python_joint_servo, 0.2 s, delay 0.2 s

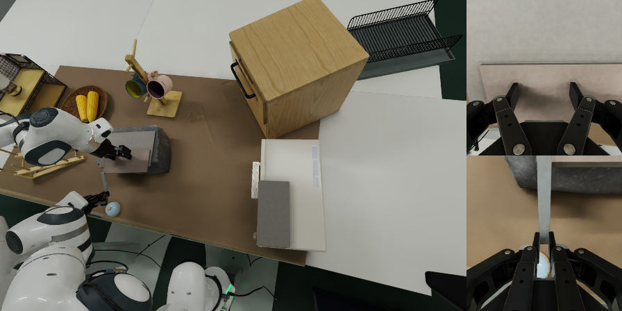R joints 99 -5 -33 -136 -47 141 91, 270 94 101, 51 10 -86, 20 -98 0, 14. L joints -53 0 12 -120 -1 120 -49, 430 53 137, 1 -1 -100, 19 -98 1, 71. Camera 255 -583 921, 30 20 -93, 20 -97 -15
right.servo_j([1.727, -0.093, -0.570, -2.382, -0.814, 2.460, 1.590])
right.gripper.move(0.014)
left.servo_j([-0.929, 0.000, 0.213, -2.087, -0.011, 2.088, -0.849])
left.gripper.move(0.071)

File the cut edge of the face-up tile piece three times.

right.servo_j([1.714, -0.079, -0.588, -2.382, -0.815, 2.484, 1.569])
right.gripper.move(0.000)
left.servo_j([-0.930, 0.019, 0.212, -2.076, -0.016, 2.087, -0.848])
left.gripper.move(0.070)
